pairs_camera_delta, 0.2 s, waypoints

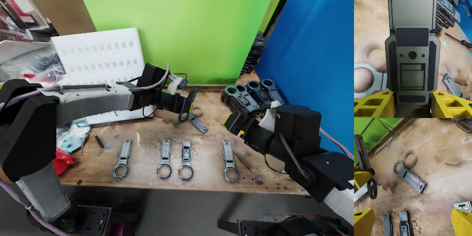R 194 29 487, -32 -26 91, 77 48 41, 73. L 40 -45 590, 81 17 56, 53 20 -82, 32. Camera 587, -2 -54 -84

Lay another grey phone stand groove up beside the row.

R: position x=-21 y=-9 z=+6 rotation rx=-1.4 ry=-17.8 rz=+18.8 grip=+1 | L: position x=+1 y=+4 z=-28 rotation rx=-22.0 ry=+10.7 rz=-13.8 grip=-32
